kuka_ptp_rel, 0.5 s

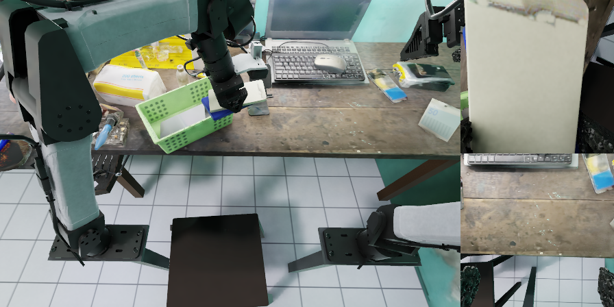R joints -13 77 98 -84 -7 -12, 276 -351 297, 46 2 -89, 0 -100 -2, 94. L joints -40 117 108 -68 9 30, 326 6 132, 7 -25 -97, -95 -32 1, 71. Camera -84 4 548, 51 1 -86, 1 -100 0

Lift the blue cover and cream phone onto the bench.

L: PTP_REL {A1 -5.60, A2 11.23, A3 17.62, A4 -6.28, A5 -0.10, A6 -0.73}
L: GRIP(60.0)
